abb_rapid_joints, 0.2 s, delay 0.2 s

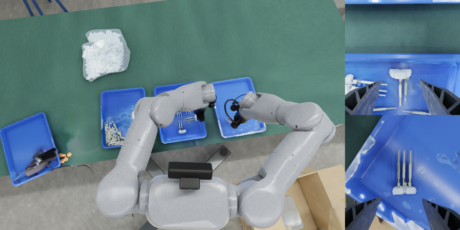R joints 14 -52 -67 -88 92 32 12, 387 -281 70, 0 0 -100, 75 -66 0, 52. L joints 3 -105 54 -50 -91 43 -28, 426 -69 61, 0 -1 -100, -98 -20 0, 52. Camera -2 44 1268, 33 1 -94, 4 -100 0
T_ROB_R: MoveAbsJ [14.3,-51.9,-67.5,-88.4,92.1,31.8,12.0], vmax, fine, tool0;
T_ROB_R: g_MoveTo 51.7;
T_ROB_L: MoveAbsJ [2.8,-105.0,54.0,-50.5,-90.7,42.7,-28.3], vmax, fine, tool0;
T_ROB_L: g_MoveTo 51.6;

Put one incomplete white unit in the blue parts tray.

T_ROB_R: MoveAbsJ [16.4,-51.3,-67.9,-89.8,91.9,32.8,12.4], vmax, fine, tool0;
T_ROB_R: g_MoveTo 52.4;
T_ROB_L: MoveAbsJ [3.4,-105.7,54.3,-49.3,-90.4,42.6,-29.0], vmax, fine, tool0;
T_ROB_L: g_MoveTo 52.8;
